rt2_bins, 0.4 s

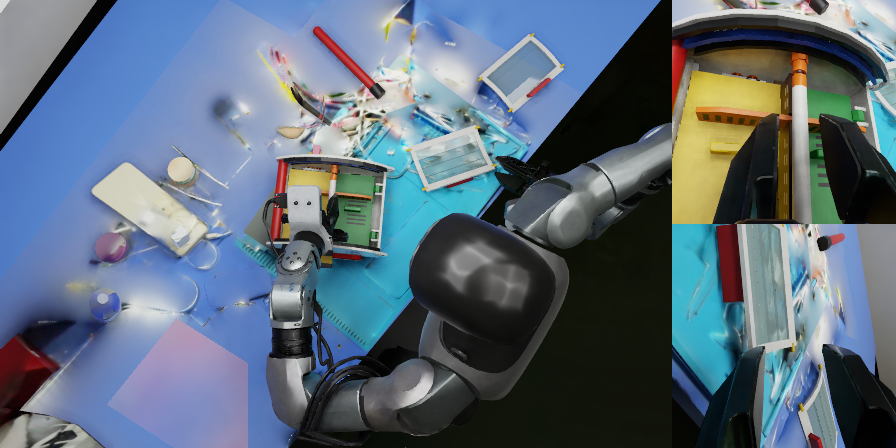R 62 -256 54, 90 -10 -42, 35 -40 85, 30. L 274 -41 97, 22 -78 -59, -86 -44 27, 22. Camera 130 154 1206, 10 -15 -98, -84 -55 0

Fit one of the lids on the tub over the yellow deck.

0 125 132 123 116 130 115 171 128 128 128 128 128 128 183
